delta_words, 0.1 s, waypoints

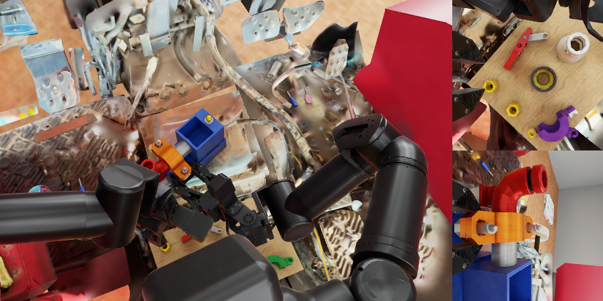R -112 1003 426, -68 31 67, 70 0 71, 38. L -142 1008 278, 2 100 -2, -45 -1 -89, 35. Camera 1167, 0 90 44, 100 0 0

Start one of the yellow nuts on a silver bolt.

R right 0 tipaway 0 close 38 L left 4 down 12 near 10 tipnear 1 close 1
